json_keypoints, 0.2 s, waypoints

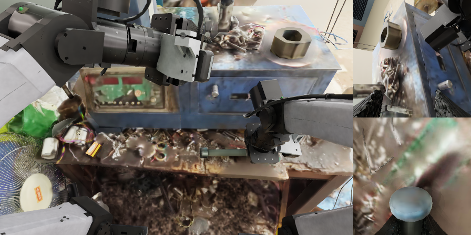R 247 -159 14, 26 5 -97, -96 -5 -26, 19. L 240 -9 331, 43 -78 -44, -54 17 -82, 52. Camera -97 -4 564, 64 9 -76, 8 -100 -5
{"right": {"points": [216.0, -165.0, 129.8, 265.5, -158.2, 19.0, 228.1, -160.3, 9.0]}, "left": {"points": [187.7, 84.8, 384.6, 220.4, -3.2, 301.7, 259.3, -15.2, 360.8]}}

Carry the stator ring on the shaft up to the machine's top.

{"right": {"points": [209.7, -166.5, 128.6, 243.9, -160.8, 13.3, 224.3, -161.9, 9.2]}, "left": {"points": [187.9, 84.7, 384.6, 220.3, -3.2, 301.4, 259.4, -15.4, 360.9]}}
